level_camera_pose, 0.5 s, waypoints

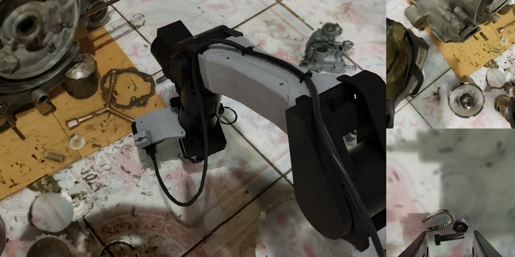R 52 701 384, 0 100 -1, -27 1 96, 38. L -332 415 271, 2 90 44, 100 -3 2, 98. Camera 714, 6 85 52, 100 -7 0
R513675346500600499473501596038 L417604318502590544600497502098

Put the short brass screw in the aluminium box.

R513676346501600499472501596025
